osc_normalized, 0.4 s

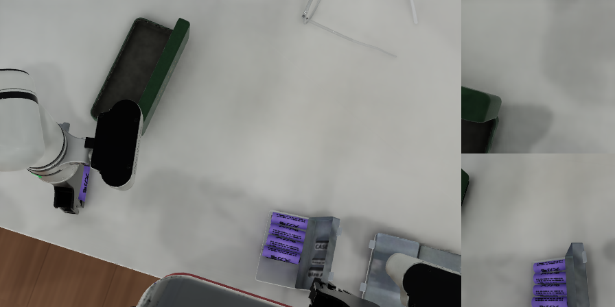R 180 -79 59, 32 46 -83, 6 -88 -46, 9. L 230 265 19, 0 0 -100, -99 -17 0, 49. Camera 96 16 1017, 22 6 -97, 28 -96 0

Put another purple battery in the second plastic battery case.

[0.000, 0.000, 0.000, 0.000, 0.000, 0.000, 0.89, -0.028, -0.165, 0.202, -0.002, 0.035, 0.273, -0.32]
